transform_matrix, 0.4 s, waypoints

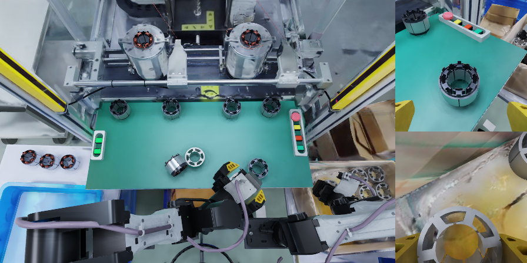R 136 -473 65, 52 -27 -81, -46 -89 0, 59. L 138 -132 287, 58 -69 -43, -76 -64 1, 83. Camera 45 -3 944, 34 1 -94, -1 -100 -1
right matrix: 0.719 -0.461 0.519 0.136 -0.375 -0.887 -0.269 -0.473 0.585 -0.001 -0.811 0.065; gripper: 0.059
left matrix: 0.283 -0.765 0.579 0.138 -0.324 -0.644 -0.693 -0.132 0.903 0.008 -0.430 0.287; gripper: 0.083

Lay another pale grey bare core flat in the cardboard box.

right matrix: 0.723 -0.460 0.516 0.136 -0.376 -0.888 -0.264 -0.472 0.580 -0.003 -0.815 0.058; gripper: 0.019
left matrix: 0.277 -0.763 0.583 0.149 -0.321 -0.646 -0.692 -0.141 0.905 0.004 -0.424 0.270; gripper: 0.092
